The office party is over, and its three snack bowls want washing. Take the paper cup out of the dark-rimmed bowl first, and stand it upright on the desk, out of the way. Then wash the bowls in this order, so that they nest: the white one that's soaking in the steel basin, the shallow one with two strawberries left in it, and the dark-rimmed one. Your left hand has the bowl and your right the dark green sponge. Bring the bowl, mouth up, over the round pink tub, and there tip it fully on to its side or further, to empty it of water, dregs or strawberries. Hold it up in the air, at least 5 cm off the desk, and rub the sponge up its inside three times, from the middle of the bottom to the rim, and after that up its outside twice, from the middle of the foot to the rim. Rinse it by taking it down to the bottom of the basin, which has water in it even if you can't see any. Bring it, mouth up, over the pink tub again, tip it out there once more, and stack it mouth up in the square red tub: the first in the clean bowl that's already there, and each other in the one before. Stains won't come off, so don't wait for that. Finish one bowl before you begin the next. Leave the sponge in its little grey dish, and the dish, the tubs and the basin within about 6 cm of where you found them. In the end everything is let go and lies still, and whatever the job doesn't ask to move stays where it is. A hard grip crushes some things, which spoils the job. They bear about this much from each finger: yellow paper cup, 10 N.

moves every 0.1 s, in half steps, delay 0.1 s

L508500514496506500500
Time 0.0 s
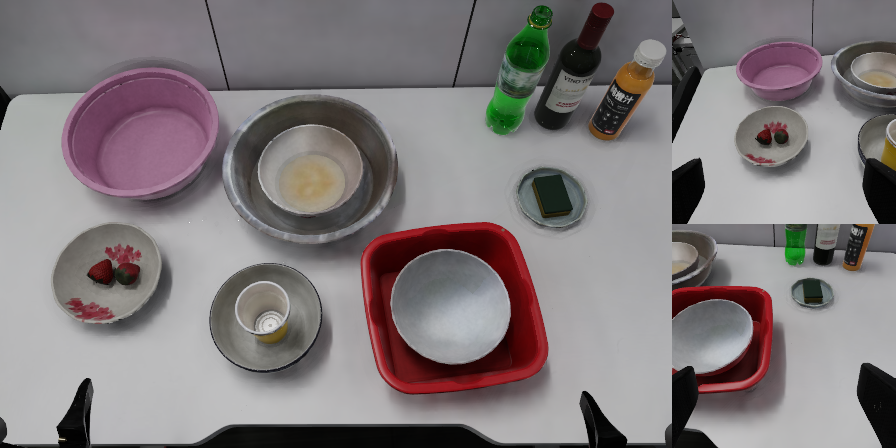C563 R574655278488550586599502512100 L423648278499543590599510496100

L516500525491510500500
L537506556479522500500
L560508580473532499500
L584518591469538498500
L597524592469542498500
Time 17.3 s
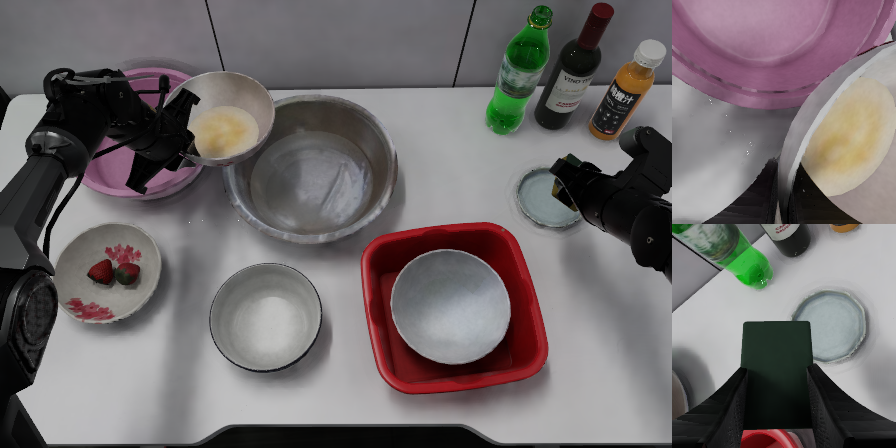C563 R575669346492573568578547458034 L443678363516594531548465580006

R480434450493526561490 L356466543516468500495
R481432452495524562490 L365466548521472503495
R480430454497522563490 L394464550534488512495
R478428453498520565490 L417462554546504524495
R476426452501516567490 L437460554555516538495
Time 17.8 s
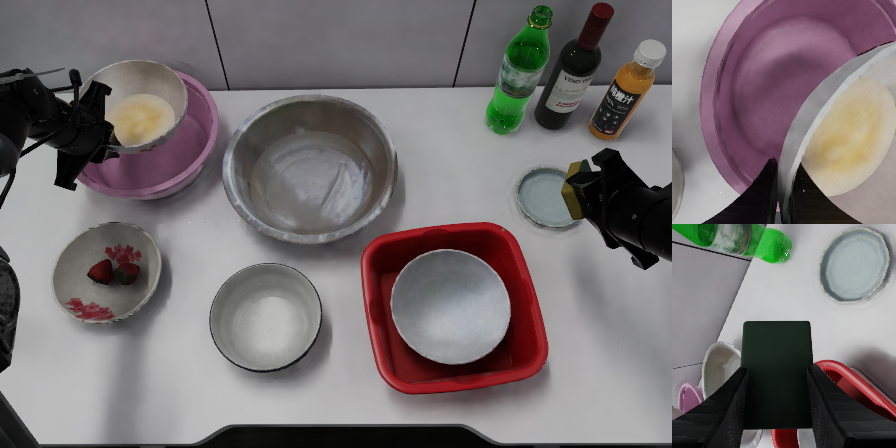C563 R571655335473568568543572445034 L416679369506592539533461586006

R476426452502514565490 L451456550557524546495
R475432454504510562490 L455448551558528551495
R475440454505508560490 L459442553559530554495
R479456463505506549490 L461438554560528557495
R483468472503502536490 L463436553559526559495
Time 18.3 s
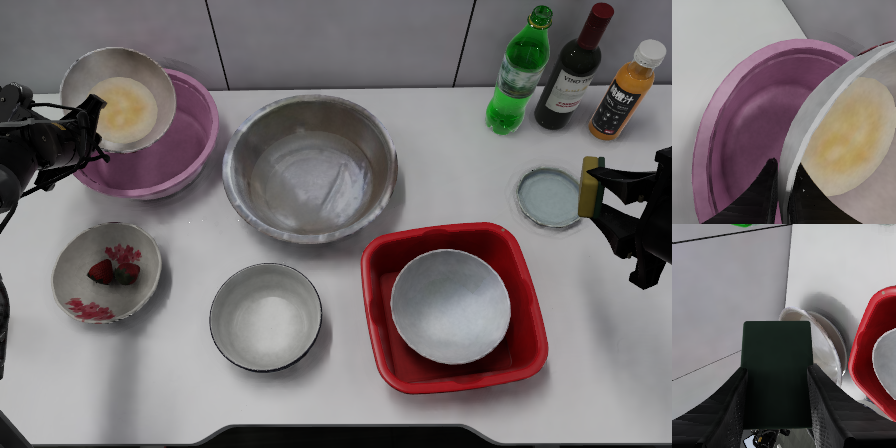C563 R566640327455549575502584446034 L406682374491577564561454564006

R489484482501500519490 L464434551556524559495
R494496490500500509490 L467430550556524559495
R497504494 L471424548557522562495
R498506495 L473420544555518561495
R498506495 L474406538558514560495
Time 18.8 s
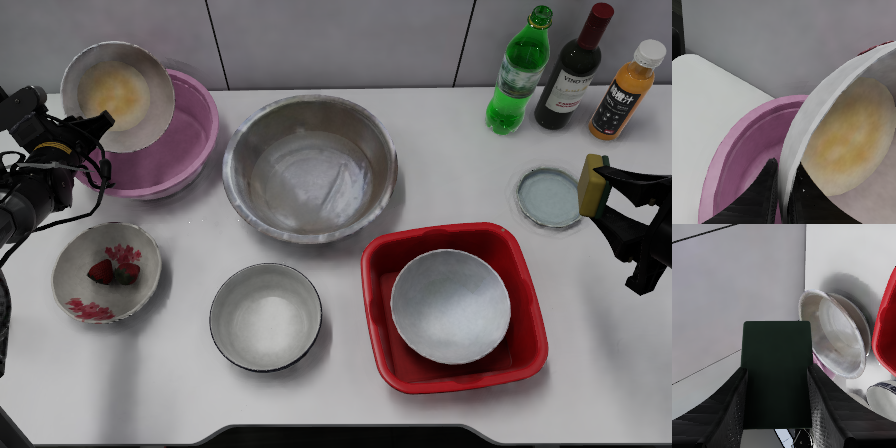C563 R565636325451542577492585448034 L401681381482550585589471536006

R498506495 L477390533559512559495
R498504495 L480378528562510558495
R498502496 L484372523563508559495
L487378515563504556495
L487384507560502552495
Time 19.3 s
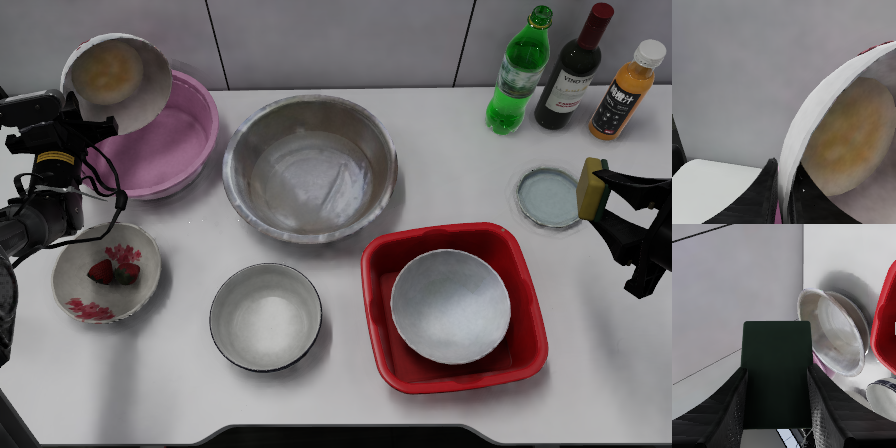C563 R565637324451542576491585447034 L400670386481515597598502519006

L488398500551500540495
L488412498542498531495
L488426498532498516495
L487436499526496508495
L487442499520496502495
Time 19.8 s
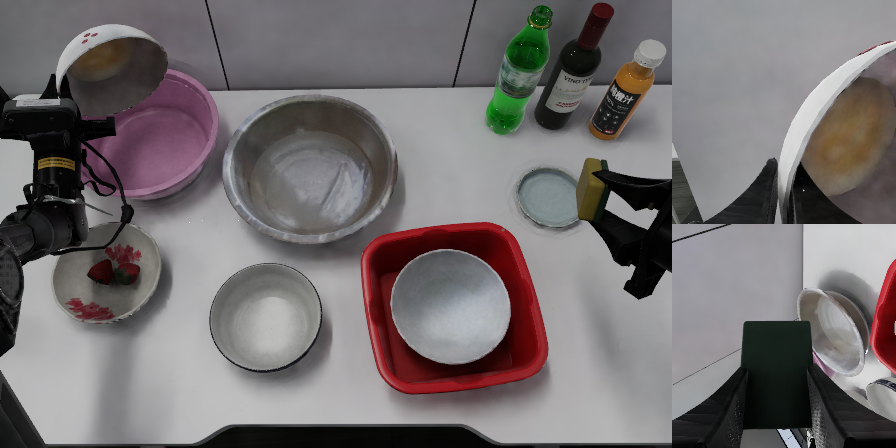C563 R565637324451542576491584447034 L400663387484492598596521517006

L487446499518496501495
L487446499519496499495
L485446498519496499495
L487450499517498498495
L488458500513498498495
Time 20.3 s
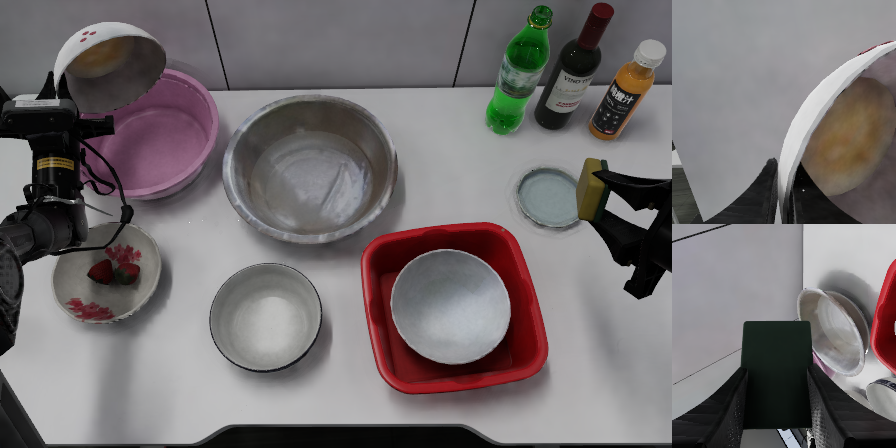C563 R565637324451542576491584447034 L399661387484489598596522518006

L493468501508498498495
L497482501
L499494502
hold
hold
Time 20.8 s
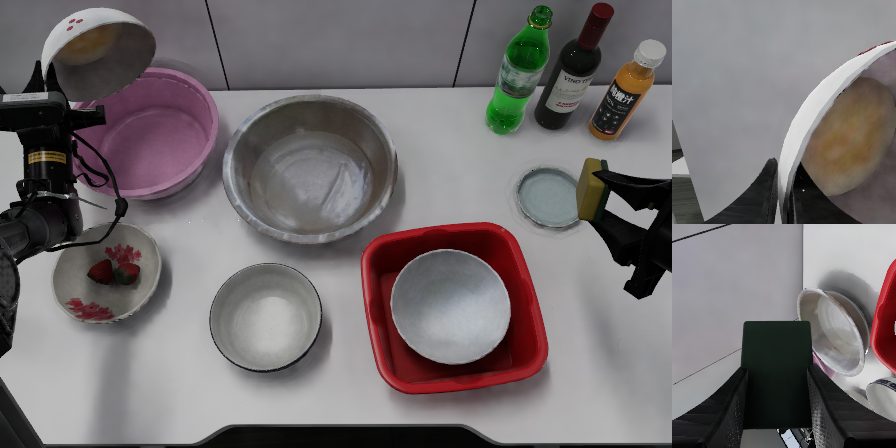C563 R565637324451542576491584447034 L398656387483484597596521521006

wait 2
R486502508501494498490 L515500497499502497495
R472502517500488496490 L529498493498502495495
R438506536504474489490 L560500483493506489495
R414508555505464482490 L593506474489508482495
R394510569512458475490 L619514468484512479495
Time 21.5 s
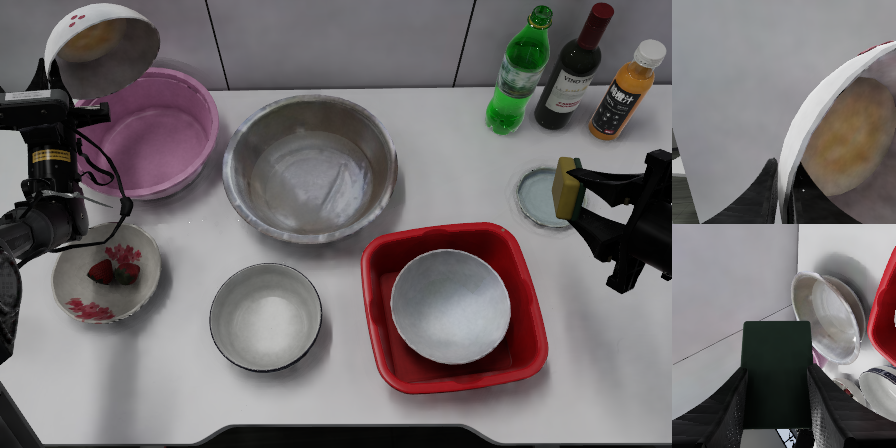C563 R557638326443544570498584446034 L402653386483484597596517520006

R383512576516458472490 L630518465482514476495
R377514580521462471490 L631518464482516476495
R376512581526464471490 L629518463482516476495
R376512581529470473490 L629518463482516476495
R374510580534472473490 L630518461482518476495
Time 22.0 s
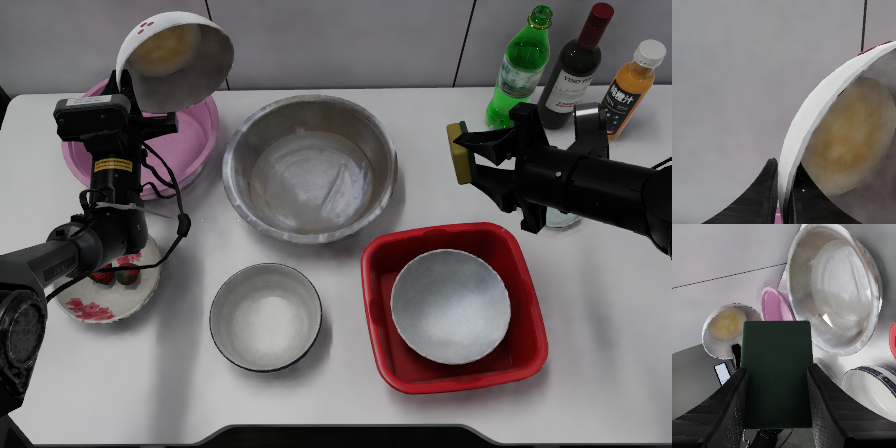C563 R531641341431548555526587458034 L429653379491495599600502509006

R378510578534478476490 L630518461482520476495
R384510575535480479490 L632520462483520477495
R413506561529486482490 L632520462482520476495
R439502546524492486490 L632518462482520476495
R470498529517496491490 L627514466482520478495
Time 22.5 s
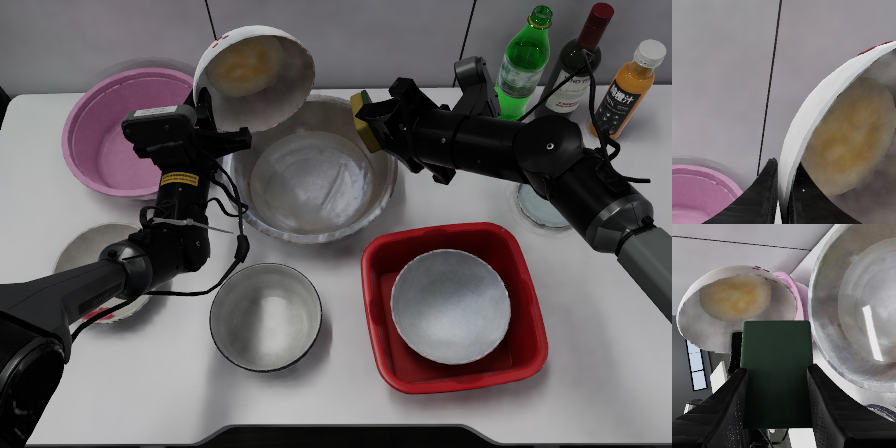C563 R507644353429547552542588478034 L456655372503505600599483498006

R489496519513500493490 L622508468485520478495
R497494514509500496490 L595504474488516484495
R499494513508500498490 L572506479490512490495
R500494512508500498490 L541506489493508496495
R500494512506500497490 L522508494496504500495
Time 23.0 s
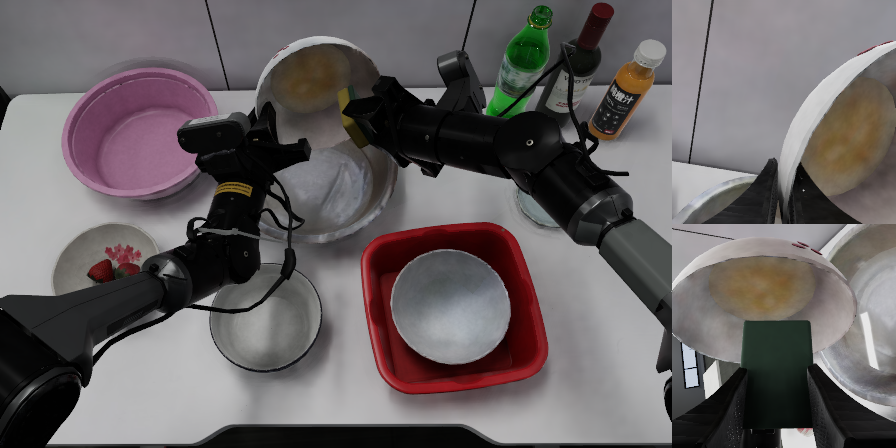C563 R504645355429547552545588483034 L475655367513512598595469491006

R500494509 L514508496
R501496507 L513506498498504503495
L514506496499506506495
L514506496499506506495
L513508498499506506495
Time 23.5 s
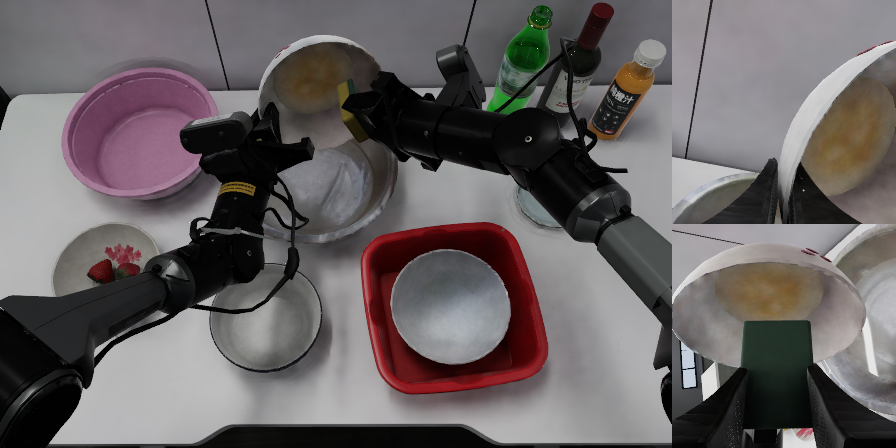C563 R504644357429546554546588485034 L476655367513513598594467492006

L511506497500504504495
L505504498
L503504499
hold
hold
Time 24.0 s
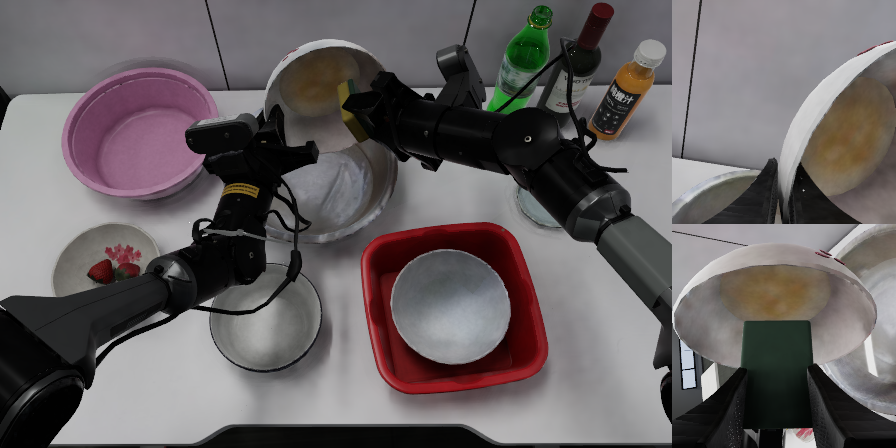C563 R504644357430546554546588484034 L477656366515513598595469490006

hold
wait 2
R485508514
R471516532502498501490
R449532554
R437542568
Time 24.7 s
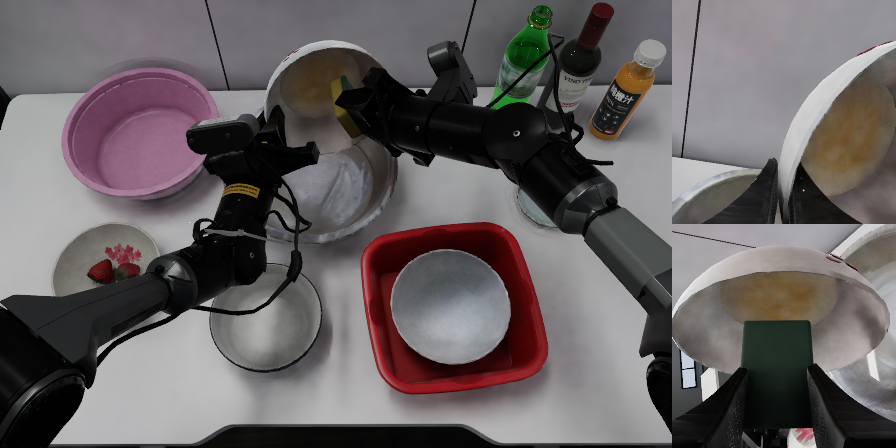C563 R501646360429546553546588485034 L478656366515513598595469490006

R445534561
R461524549
R488506533502502501490
R509494521
R535484520504506500490 L506498497
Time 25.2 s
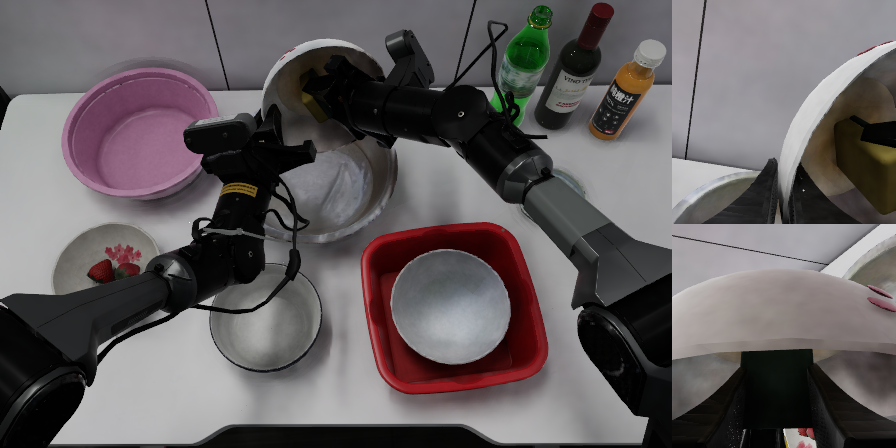C563 R492652370429546553546588486034 L476656367514513598595469491006

R556476523504508500490 L507500495
R574466516507510499490 L506500497
R585460512507512499490 L506500497
R584458497505510498490
R574462482503506499490
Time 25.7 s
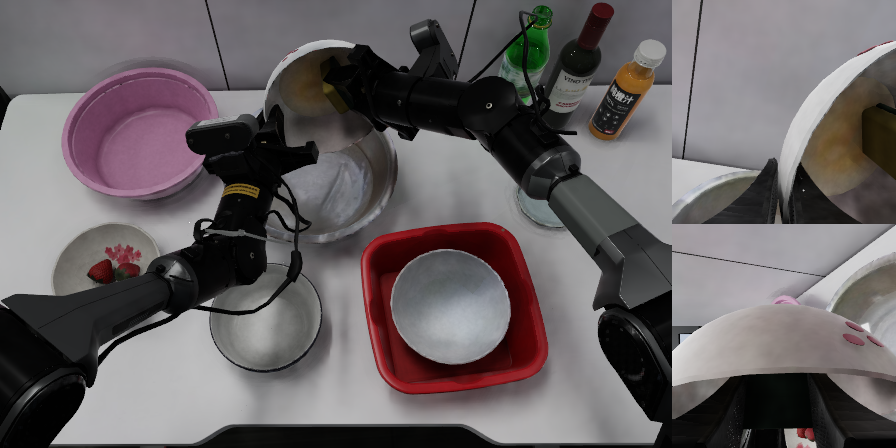C563 R500648371430546555546588486034 L478656366515513598595469490006

R564464467 L496500502
R559464457 L491500504
R548466451 L491498504
R538472448 L494498503
R518484460 L495500502
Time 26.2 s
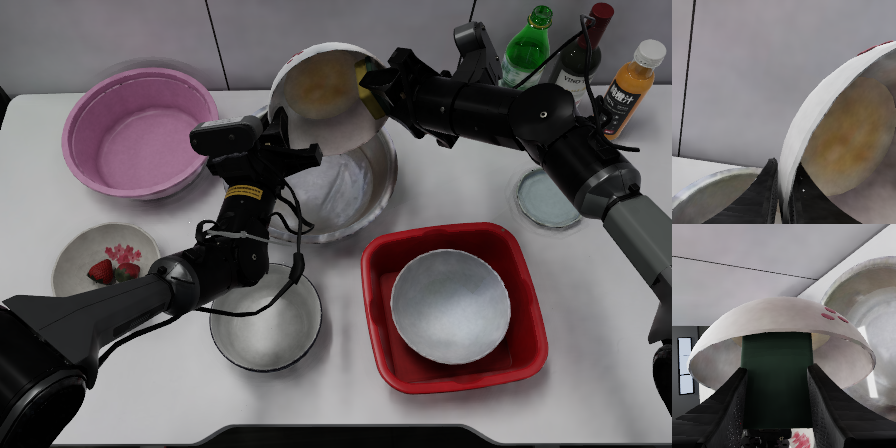C563 R510642363431546556547587486034 L479656366516513598595469489006

R504494472 L496498502
R473512491 L496498502
R444526501499498502490
R420544524496494502490
R409556547495492504490
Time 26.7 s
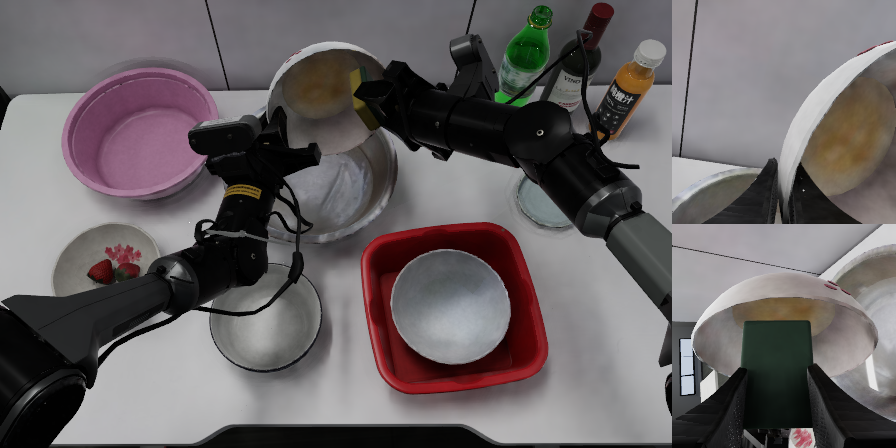C563 R506643360431545556546588487034 L478656366515513598595469489006

R424546558496496502490
R441536559
R469516542
R490504526
R520492521502504501490 L504498498
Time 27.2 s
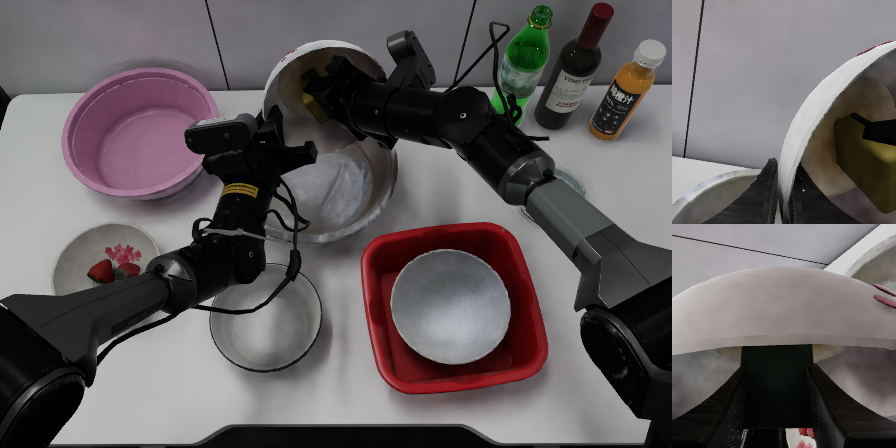C563 R492652370429546553546588486034 L477656366514514598595469491006

R543482522504506500490 L509498496
R563474519504508500490 L509498496
R577464518507512499490 L508498498
R584460506505512498490 L506498497
R582460493504508500490 L504498498
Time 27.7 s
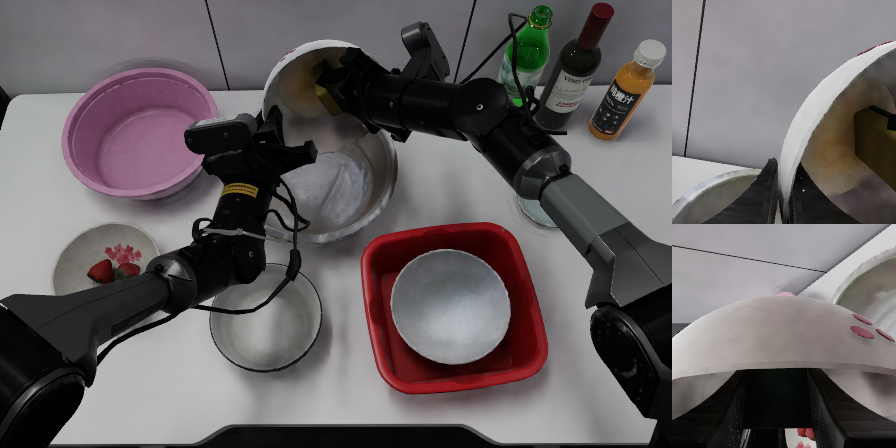C563 R498649371429546554546588486034 L477656366514514598595469491006

R573462477503506499490
R565464466 L496500502
R555466455 L491502504
R547468449 L491504504
R531476453 L494502503
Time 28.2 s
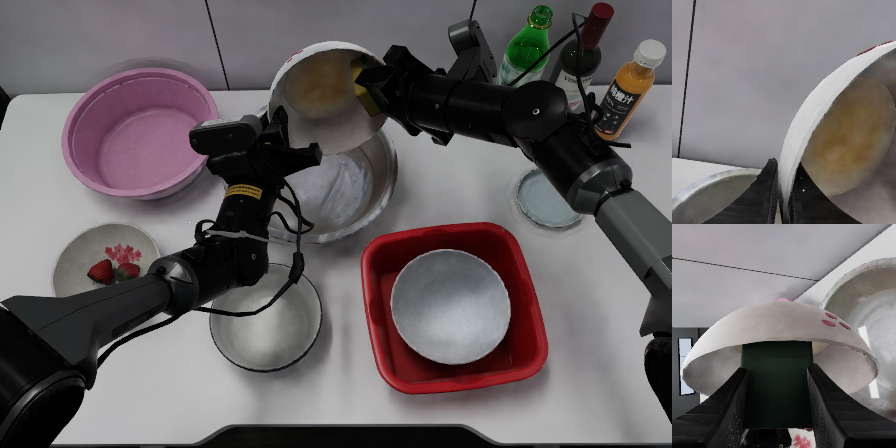C563 R509643364431546556546587486034 L479656366516513598595469489006

R519484462 L495502502
R492500477 L496502502
R468514487501500503490 L496502502
R437534510499496502490
R415550532496492502490
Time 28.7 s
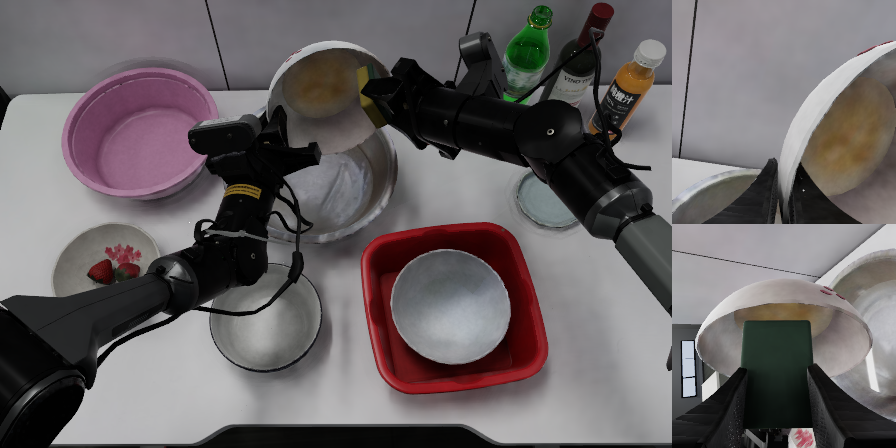C563 R509641359431544557546588486034 L478656366515513598595469489006

R415556553495492502490
R424548561497494501490
R451528550
R470516536
R501500523502502501490
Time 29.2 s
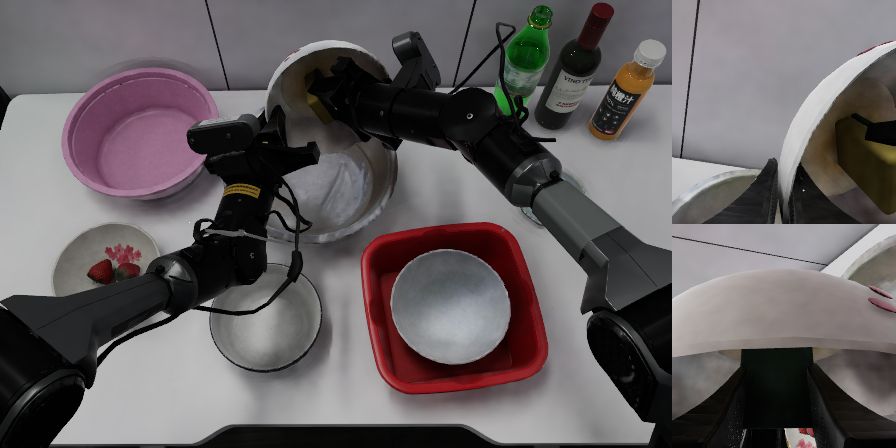C563 R493652369428545553546588486034 L477656366514513598595469490006

R523492520502506501490 L506500497
R546482519503508499490 L510500494
R566472521504510500490 L509500496
R580462513505510498490 L509498496
R587460505505512498490 L506500497
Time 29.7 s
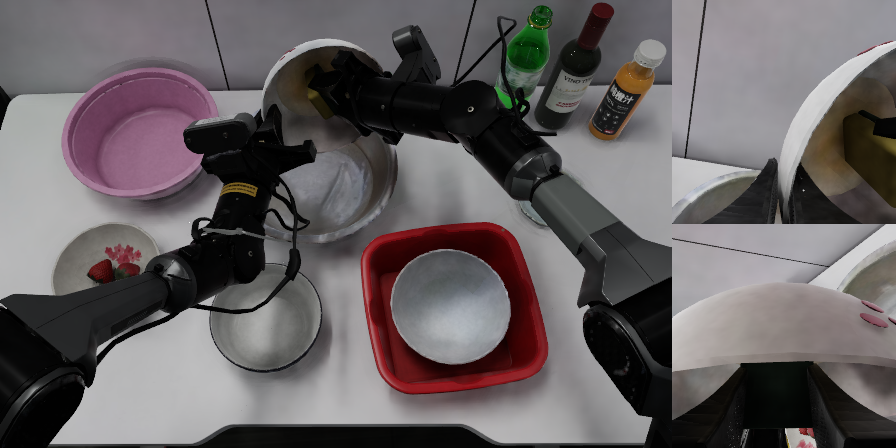C563 R495650370428545553545588486034 L477656367514513598595469491006

R582462489504508498490 L504500498
R574464475504506498490
R563466462 L495500502
R556466454 L491500504
R543472453 L491500504
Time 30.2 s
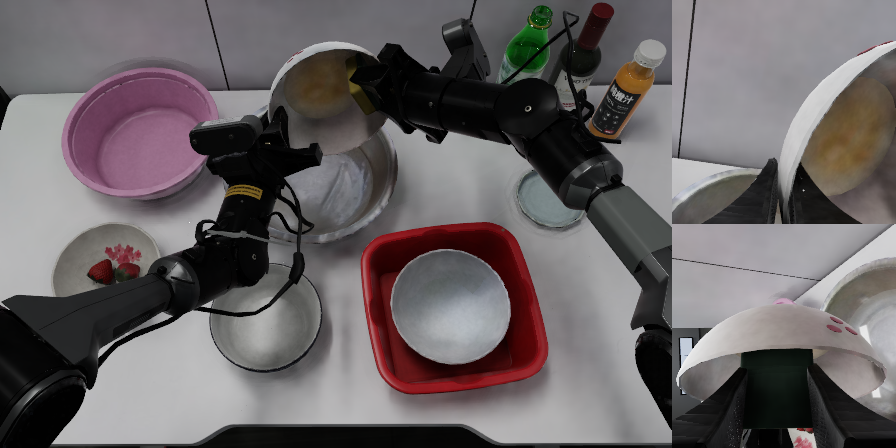C563 R508644366431546556546587486034 L479656366516513598595469489006

R532476451 L492500502
R520484468 L495500502
R514490483 L496502502
R510496494 L497500501
R509498496
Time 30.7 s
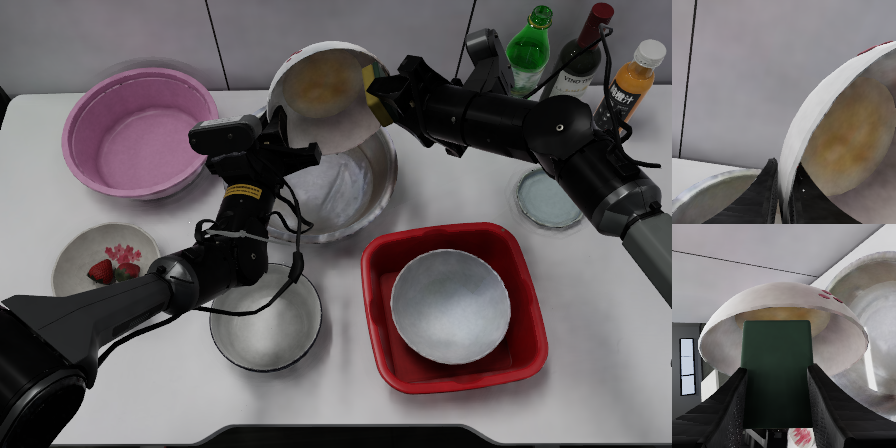C563 R512640359431545557546588486034 L478656366515513598595469489006

R509498496
R509498496
R507498499
R504498500
hold
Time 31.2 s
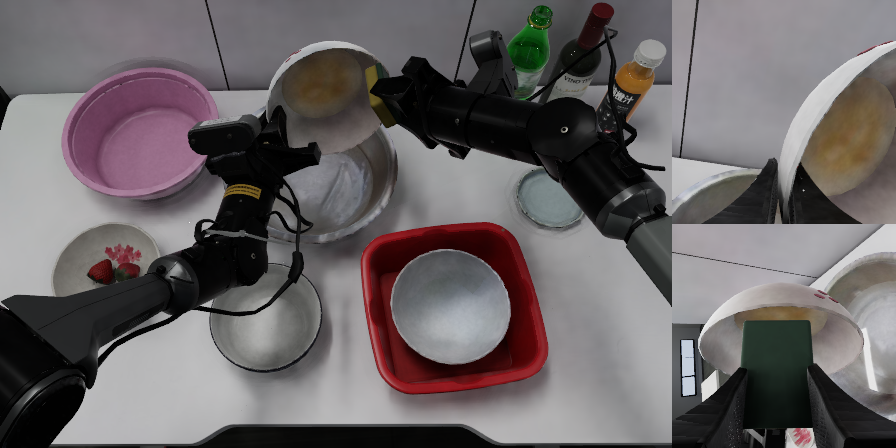C563 R513640359431545557546588486034 L478656366515513598595469490006

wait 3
R515500490497498505490 L499498497
R530498480495496509490 L498496495503502499495
R548482476492490518490 L494480474508510493495
R554466473490486526490 L492468454514518487495
R522464494490490517490 L496458422518532480495
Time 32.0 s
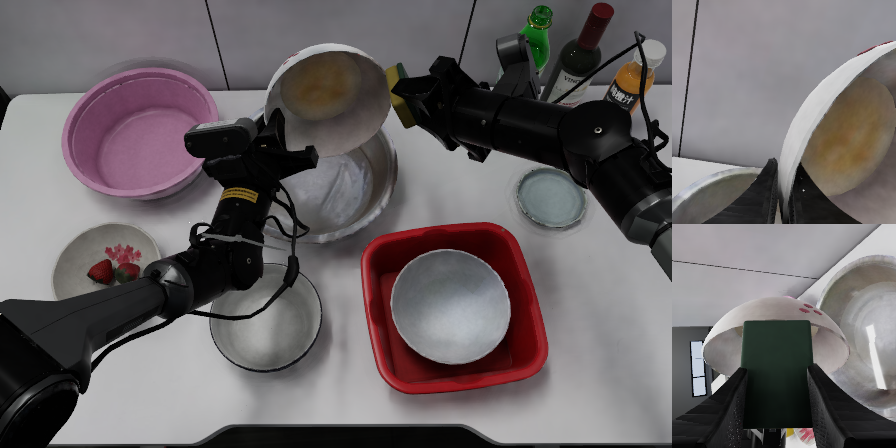C563 R520638358429541557540590484034 L477655364518512598594468487006

R483470513494494503490 L503452401521544475495
R455486491485494498490 L513466379513552473495
R447506459475492500490 L522480368507556472495
R450532417460492510490 L527498363497556473495
R457540389454494520490 L528510364490554476495
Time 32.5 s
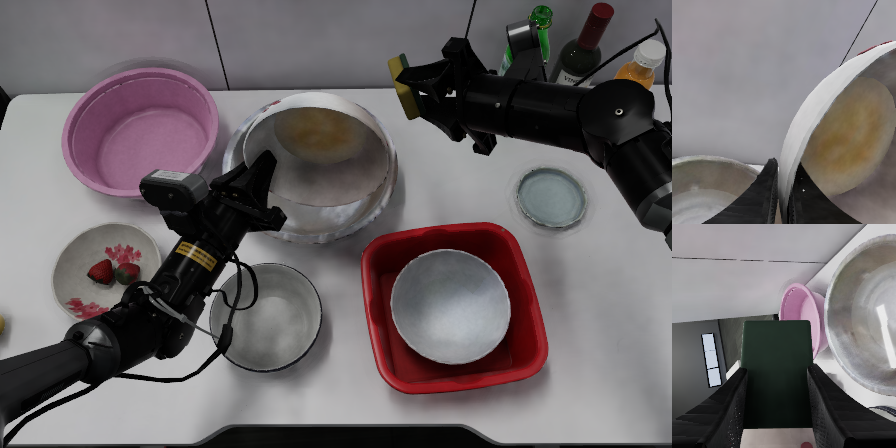C563 R518634355425542551535591477034 L478649342547499588579455457006

R450550401452488528490 L523512394489542482495
R442552428454482533490 L517512422490530485495
R435542461459474539490 L507506458494516490495
R431538479464468539490 L502502480495508493495
R440526473473472531490 L499500493
